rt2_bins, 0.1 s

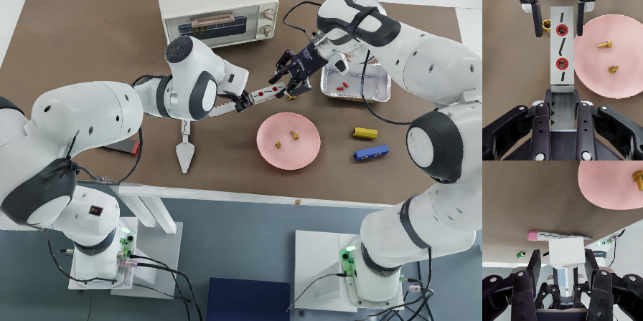R 421 -79 135, -32 66 -68, -91 -40 4, 50. L 378 6 130, 20 -44 -88, -91 -41 0, 30. Camera -223 -1 1111, 38 1 -92, 7 -100 2

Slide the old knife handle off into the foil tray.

0 128 128 128 128 128 128 109 128 128 128 128 128 128 255
